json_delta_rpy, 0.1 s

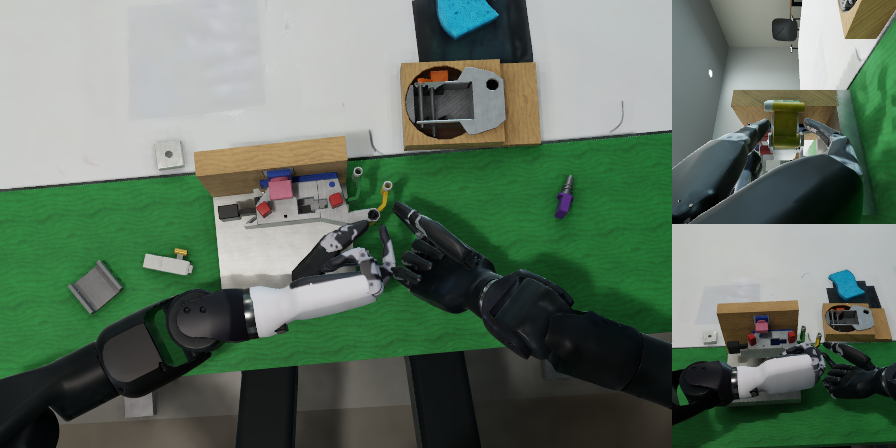R 465 -64 98, 72 70 0, 0 0 -100, 33, tips 6 95 173, 8 146 187, -6 94 121, -25 98 124, -43 98 120. L 441 -29 134, 89 -39 -25, -40 -92 2, 14, tips 5 121 161, 5 160 167, 14 113 108, 34 116 106, 51 119 104. Camera 306 23 1218, 13 -1 -99, -5 -100 0

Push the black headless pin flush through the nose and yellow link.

{"right": {"position": {"x": 1.0, "y": -8.8, "z": 1.2}, "rotation": {"roll": -0.7, "pitch": -1.5, "yaw": -0.6}, "grip": 0.43}, "left": {"grip": 0.22}}
